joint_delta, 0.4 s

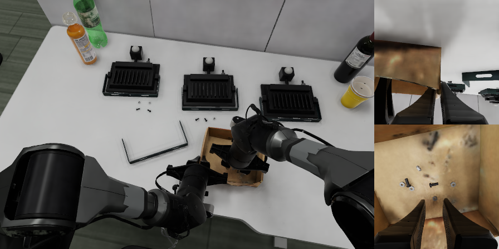R joints 40 110 -57 -2 43 50, 251 -111 31, 1 0 -100, -20 -98 0, 22. L joints -76 118 -57 78 48 38, 241 -20 50, 73 -4 -68, -2 100 -8, 6. Camera 13 -28 705, 45 9 -89, 19 -98 0

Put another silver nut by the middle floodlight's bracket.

R498526509493468504495 L500500500500500500497
